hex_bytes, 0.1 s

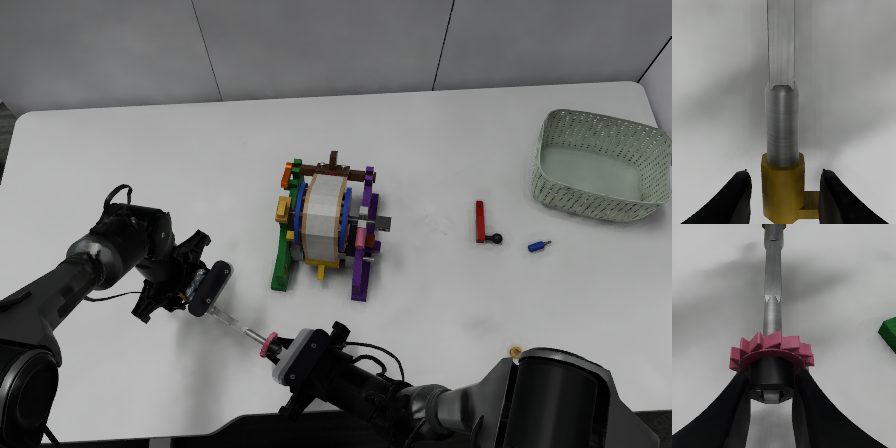R -94 807 182, -74 49 46, 53 -1 85, 19. L -238 796 269, 0 100 -1, -53 -1 -85, 31. Camera 861, -2 90 43, 100 2 0

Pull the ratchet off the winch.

7FE8087FF800800800FFF7FC8007F08018167ECB0F
